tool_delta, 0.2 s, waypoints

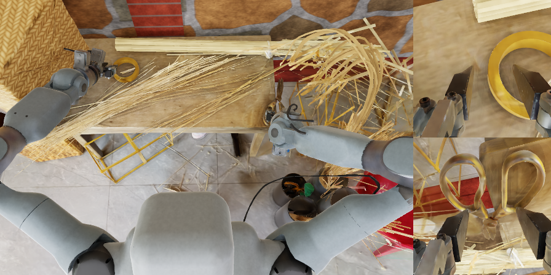R 249 1120 523, 10 80 60, -99 0 17, 50. L -366 1111 716, 17 71 68, 97 0 -25, 39. Camera 1572, -1 93 35, 100 1 0

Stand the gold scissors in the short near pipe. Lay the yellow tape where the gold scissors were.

R502500507500500500501 L495501507500500500501
